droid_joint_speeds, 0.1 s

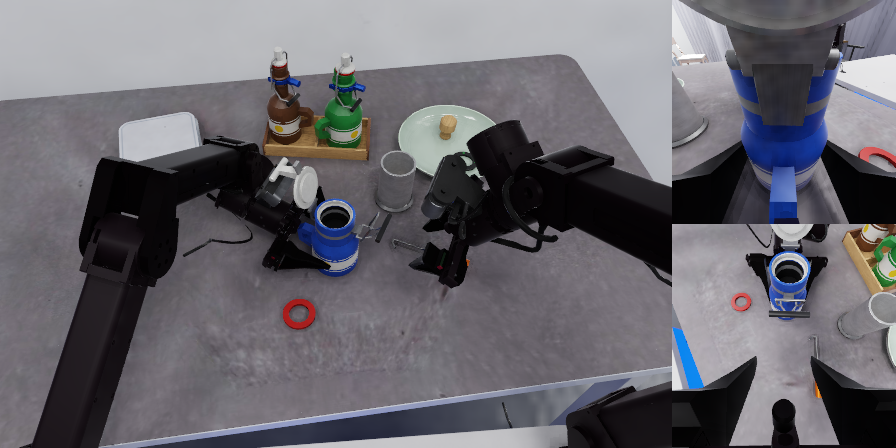R joints 18 78 52 -37 -22 -39, 282 -147 122, 27 50 -82, 89 -46 1, 66. L joints -23 150 116 -68 71 105, 356 -24 34, -45 -84 -30, -88 47 0, 74. Camera -117 14 717, 60 -6 -80, -10 -100 0

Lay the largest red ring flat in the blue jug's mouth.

[0.87, 0.01, 0.60, -0.40, 0.49, 0.80, 0.23, 0.00, 0.00, 0.00, 0.00, 0.00, 0.00, 0.63]
